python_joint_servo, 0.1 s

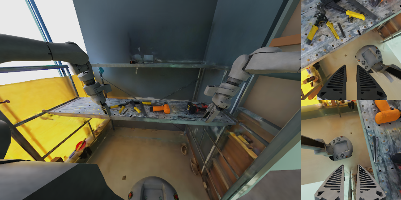R joints 52 -78 -131 -111 28 -44 78, 224 -326 121, 6 23 -97, 97 -26 0, 43. L joints -48 64 128 -97 -75 74 -32, 282 351 106, 17 -12 -98, -58 -82 0, 35. Base. Camera -228 26 460, 91 2 -42, 3 -100 0
right.servo_j([0.899, -1.365, -2.278, -1.940, 0.482, -0.761, 1.366])
right.gripper.move(0.043)
left.servo_j([-0.838, 1.122, 2.241, -1.700, -1.317, 1.298, -0.564])
left.gripper.move(0.035)
base.move(0.000, 0.000, 0.000)

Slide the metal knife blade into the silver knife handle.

right.gripper.move(0.042)
base.move(0.010, -0.001, 0.000)
